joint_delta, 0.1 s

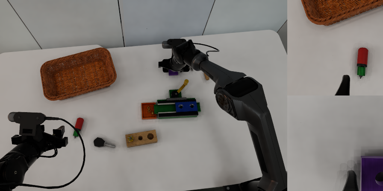R joints 12 152 -115 -7 48 29, 516 -162 23, 21 -3 -98, -12 -99 0, 57. L joints -7 64 -28 -11 24 18, 269 285 206, 60 -12 -79, -19 -98 1, 55. Camera 76 34 846, 38 -6 -92, -14 -99 0

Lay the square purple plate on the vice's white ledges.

R500508502499486498495 L500500500500500500501
